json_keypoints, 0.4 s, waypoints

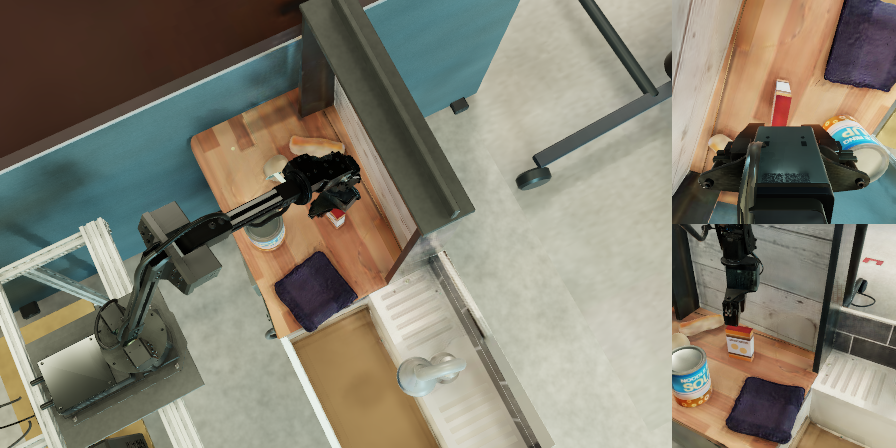R 365 61 206, -5 0 -100, -93 -36 5, 35. Camera 222 -214 1353, 11 20 -97, 88 -47 1
{"arm": {"points": [371.1, 61.4, 326.2, 390.4, 70.9, 205.0, 339.2, 51.3, 207.8]}}

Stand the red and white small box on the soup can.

{"arm": {"points": [367.2, 63.5, 317.4, 393.7, 67.4, 197.3, 339.9, 58.5, 197.5]}}
